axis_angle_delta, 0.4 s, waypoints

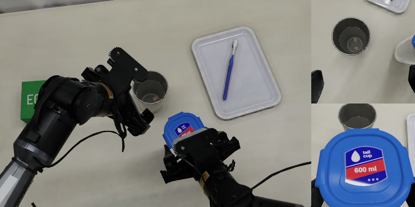R 230 -70 190, 68 20 -70, 29 -96 1, 86. L 321 40 246, 26 -35 -90, -80 -60 0, 99. Camera 90 17 914, 31 -4 -95, -13 -99 0

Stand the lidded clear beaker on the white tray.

right position: 3.3 -5.1 0.4; rotation: 0.07 -0.07 -0.99 12.0; gripper: 8.0
left position: 0.0 0.0 0.0; gripper: 9.9
